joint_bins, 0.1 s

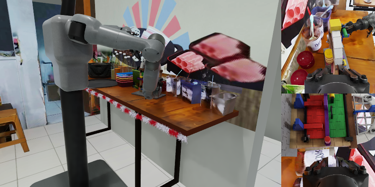R joints 10 44 -92 86 -1 -12 47, 643 -84 138, 83 55 2, 0 -2 100, 24. L joints -42 -48 74 -58 -50 16 75, 621 187 287, 9 -64 -76, -99 -14 0, 19. Camera -308 -1114 399, 57 78 -25, 81 -58 1

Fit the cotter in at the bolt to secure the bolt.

done
